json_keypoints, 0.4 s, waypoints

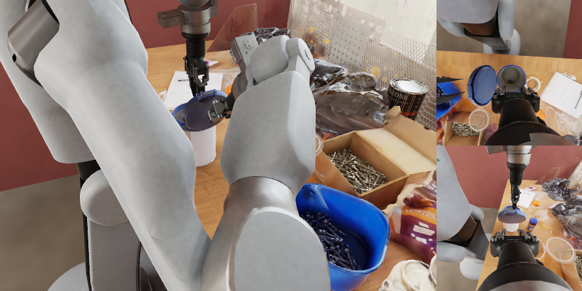R 261 -24 232, -7 70 -71, 100 10 0, 41. L 260 144 201, -1 0 -100, -8 100 1, 43. Camera 27 -646 653, 28 75 -60, 94 -35 0
{"right": {"points": [269.8, -107.7, 317.1, 231.1, -26.5, 231.9, 291.9, -20.6, 231.8]}, "left": {"points": [261.3, 143.5, 321.3, 257.2, 175.6, 201.5, 262.3, 112.4, 201.2]}}

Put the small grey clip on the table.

{"right": {"points": [269.7, -107.6, 317.1, 231.6, -26.6, 231.8, 291.4, -20.8, 231.7]}, "left": {"points": [245.7, 141.2, 163.0, 279.4, 173.8, 48.3, 282.5, 112.0, 48.3]}}
